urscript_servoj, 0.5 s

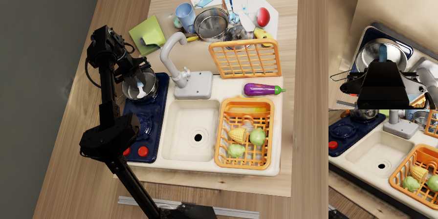R joints 24 32 -25 0 96 -5, 352 153 51, -19 -10 -98, 47 -88 0, 15. Camera 4 -250 700, 35 41 -84, 17 -91 -37
servoj([0.4117, 0.5566, -0.4338, -0.0011, 1.6821, -0.0821])
rq_move(189)

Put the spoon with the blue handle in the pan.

servoj([0.4141, 0.5621, -0.4338, -0.0011, 1.6791, -0.0820])
rq_move(113)
